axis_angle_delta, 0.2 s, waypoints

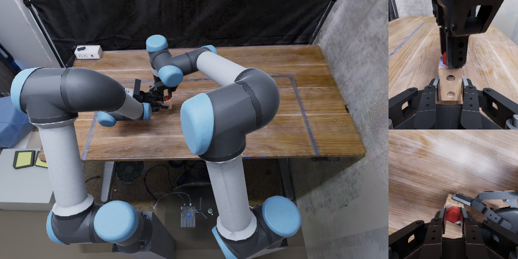R 558 130 122, 0 1 -100, -34 94 1, 21. L 559 142 66, 1 -94 -35, -100 -1 0, 28. Camera -145 -2 947, 53 1 -85, -3 -100 -3

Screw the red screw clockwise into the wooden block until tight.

right position: 0.0 -0.1 -0.2; rotation: 0.00 0.00 -1.00 23.1; gripper: 0.0
left position: 0.0 0.0 0.0; gripper: 0.0
